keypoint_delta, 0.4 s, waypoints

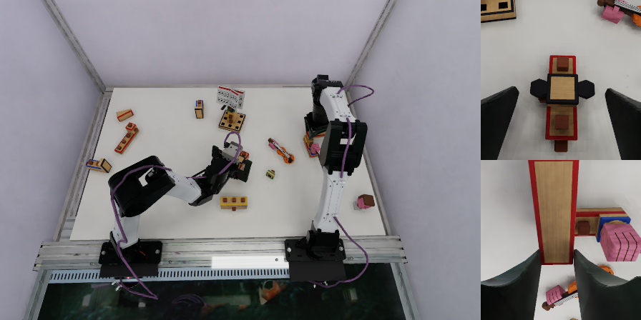R 302 862 604, 25 97 3, 18 -1 -98, 31. L 11 872 481, 46 26 85, 88 -1 -47, 87. Camera 928, 2 88 48, 100 -2 0

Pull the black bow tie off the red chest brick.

R500500500506499471494500532 L505504507505499498497498502
